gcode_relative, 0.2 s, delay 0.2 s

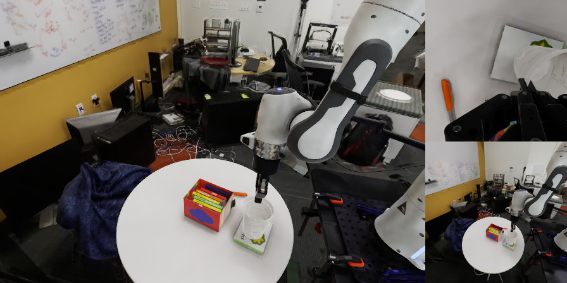R 414 -28 121, 0 13 -99, 1 99 13, 3. Camera 486 473 668, 13 -81 -57, -98 -19 4

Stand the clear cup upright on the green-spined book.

G91 G1 X0.1 Y-0.1 Z-0.5 A0.0 B0.0 C0.0 S0.4
